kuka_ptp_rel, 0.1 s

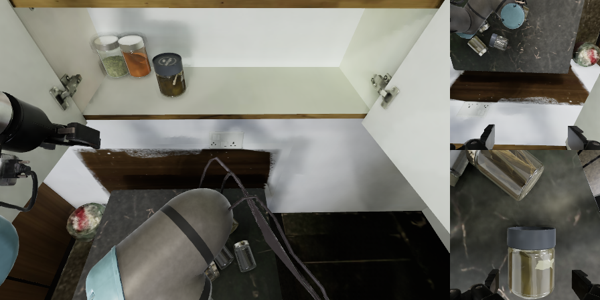R joints 137 -35 111 -165 -90 -21, 280 249 126, 0 0 -100, -92 39 0, 88. L joints 72 -127 111 -103 -81 -16, 375 299 785, 50 0 -87, -1 100 -1, 87. Camera 77 -2 1115, 65 -2 -76, -2 -100 1

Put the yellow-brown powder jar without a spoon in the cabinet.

R: PTP_REL {A1 -0.03, A2 2.18, A3 -1.04, A4 -1.13, A5 0.00, A6 -0.03}
L: GRIP(87.6)
